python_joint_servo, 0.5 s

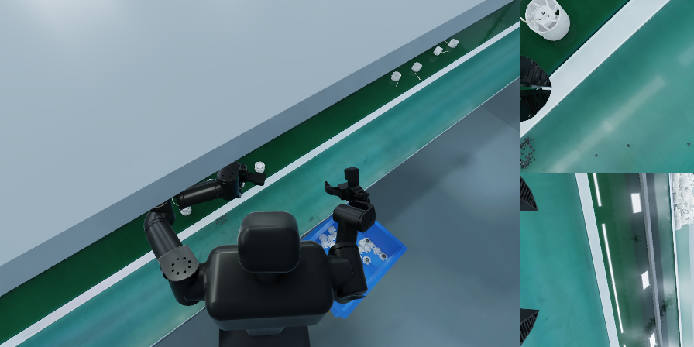R joints -2 -8 -16 -134 35 70 65, 479 -343 148, 80 20 -57, 27 -96 4, 94. L joints -75 32 -89 -104 -11 62 -81, 459 98 68, 0 0 -100, -98 17 0, 2. Camera -186 39 1308, 52 -3 -85, -5 -100 1
right.servo_j([-0.042, -0.148, -0.272, -2.345, 0.613, 1.221, 1.127])
right.gripper.move(0.094)
left.servo_j([-1.311, 0.556, -1.547, -1.819, -0.194, 1.087, -1.416])
left.gripper.move(0.002)

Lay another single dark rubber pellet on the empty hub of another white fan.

left.servo_j([-1.338, 0.651, -1.502, -1.711, -0.159, 0.963, -1.423])
left.gripper.move(0.000)
